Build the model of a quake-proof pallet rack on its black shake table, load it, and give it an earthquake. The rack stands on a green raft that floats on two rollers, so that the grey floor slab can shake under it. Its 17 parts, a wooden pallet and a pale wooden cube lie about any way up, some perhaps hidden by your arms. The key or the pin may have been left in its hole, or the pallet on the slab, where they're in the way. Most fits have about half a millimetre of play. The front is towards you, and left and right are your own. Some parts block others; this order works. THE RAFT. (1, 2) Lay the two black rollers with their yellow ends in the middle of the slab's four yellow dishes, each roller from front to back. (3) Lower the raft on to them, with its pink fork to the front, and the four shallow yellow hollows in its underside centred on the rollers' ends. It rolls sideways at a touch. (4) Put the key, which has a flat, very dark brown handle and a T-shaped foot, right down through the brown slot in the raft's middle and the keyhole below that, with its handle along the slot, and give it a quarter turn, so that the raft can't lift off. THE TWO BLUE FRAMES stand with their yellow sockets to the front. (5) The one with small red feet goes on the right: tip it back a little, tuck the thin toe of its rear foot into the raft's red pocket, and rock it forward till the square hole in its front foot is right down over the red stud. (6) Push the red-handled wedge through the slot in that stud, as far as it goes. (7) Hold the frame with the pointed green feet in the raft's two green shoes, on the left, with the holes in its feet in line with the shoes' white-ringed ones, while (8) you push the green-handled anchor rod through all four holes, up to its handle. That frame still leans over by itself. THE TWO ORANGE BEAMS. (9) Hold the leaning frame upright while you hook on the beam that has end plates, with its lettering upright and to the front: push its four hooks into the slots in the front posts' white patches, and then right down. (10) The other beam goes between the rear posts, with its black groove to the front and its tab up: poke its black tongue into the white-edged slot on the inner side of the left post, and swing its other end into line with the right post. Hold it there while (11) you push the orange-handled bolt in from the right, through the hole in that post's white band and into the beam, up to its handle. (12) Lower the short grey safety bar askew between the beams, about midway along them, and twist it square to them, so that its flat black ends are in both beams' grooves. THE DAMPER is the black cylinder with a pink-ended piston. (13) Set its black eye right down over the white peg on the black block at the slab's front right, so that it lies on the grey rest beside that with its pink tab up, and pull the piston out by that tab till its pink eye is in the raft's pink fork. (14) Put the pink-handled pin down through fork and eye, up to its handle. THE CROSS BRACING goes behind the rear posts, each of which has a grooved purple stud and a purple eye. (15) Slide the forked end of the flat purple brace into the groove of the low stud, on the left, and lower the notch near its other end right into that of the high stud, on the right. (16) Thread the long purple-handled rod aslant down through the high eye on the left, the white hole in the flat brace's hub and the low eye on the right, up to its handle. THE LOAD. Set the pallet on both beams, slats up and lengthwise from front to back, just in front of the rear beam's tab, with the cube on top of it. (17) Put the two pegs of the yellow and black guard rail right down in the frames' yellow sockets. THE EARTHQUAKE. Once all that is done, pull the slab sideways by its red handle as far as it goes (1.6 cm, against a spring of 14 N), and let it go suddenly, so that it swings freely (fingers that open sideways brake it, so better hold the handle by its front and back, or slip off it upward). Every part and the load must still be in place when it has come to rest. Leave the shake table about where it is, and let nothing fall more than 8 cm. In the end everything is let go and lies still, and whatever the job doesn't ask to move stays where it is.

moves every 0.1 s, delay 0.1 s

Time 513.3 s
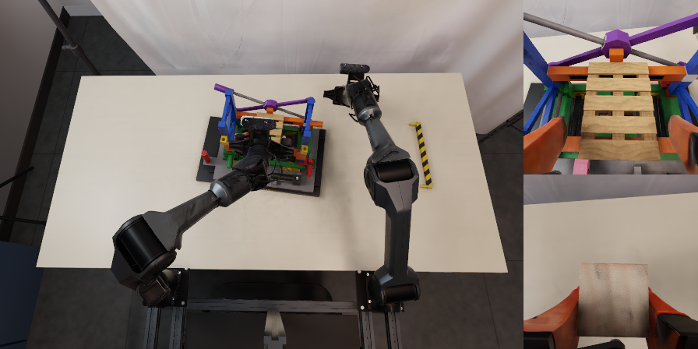C570 R562725397509586551599496489047 L495700345509572568599499488091

R485423495505474477490 L462467454496505498500
R481427490504472475490 L456473455496506497500
R479430486503472474490 L453478456496507497500
R477434482503471472490 L451483462498507495500
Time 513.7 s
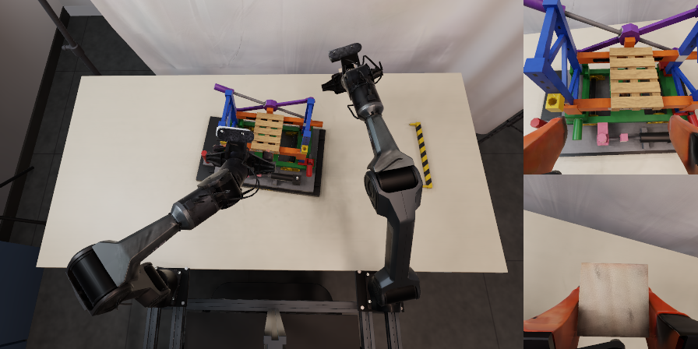C570 R558704397512580558596476513047 L485689332513574566599497484091

R475437480502471471490 L451485466500507494500
R472443477502471469490 L451487471504506493500
R470447475501470468490 L452487474508506493500
R468456472500470466490 L454485476512504495500
